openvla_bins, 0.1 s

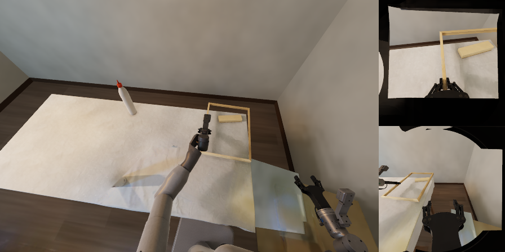R 545 247 703, -1 -67 75, 100 2 3, 72. L 110 19 1043, 15 -29 94, 98 15 -11, 12. Camera 942, -1 -55 -84

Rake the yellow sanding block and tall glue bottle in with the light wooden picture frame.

128 128 128 128 128 128 255 126 134 134 128 128 128 0
